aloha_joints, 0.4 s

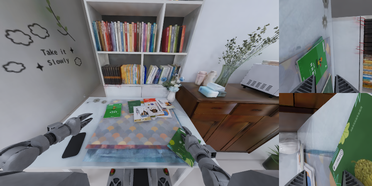R joints -121 6 12 -133 96 -3 -16, 271 -343 43, 90 -16 -40, -39 7 -92, 56. L joints 102 5 -45 -127 -129 41 41, 316 385 150, 91 -17 -37, 37 -7 93, 30. Base. Camera -120 24 610, 87 -2 -49, -1 -100 2
[1.779, 0.086, -0.784, -2.220, -2.251, 0.711, 0.721, 0.25, -2.108, 0.096, 0.211, -2.320, 1.671, -0.045, -0.271, 0.47, 0.000, 0.000, 0.000]

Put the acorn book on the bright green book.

[1.779, 0.086, -0.784, -2.220, -2.251, 0.711, 0.721, 0.25, -2.226, 0.091, 0.183, -2.355, 1.676, -0.025, -0.189, 0.49, 0.000, 0.000, 0.000]
